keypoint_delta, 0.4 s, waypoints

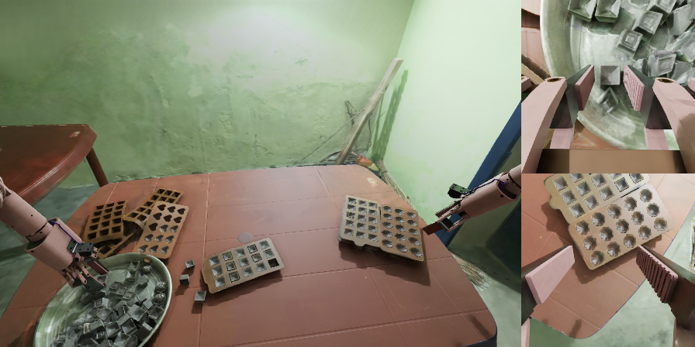R 444 478 446, -26 91 32, 77 -1 64, 69. L -419 590 365, 25 97 5, 21 -1 -98, 34. Base. Camera 618, 0 58 81, 100 0 0

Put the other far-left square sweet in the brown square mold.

R500500500496500497503500503 L500500501496500519504500479 B500500500
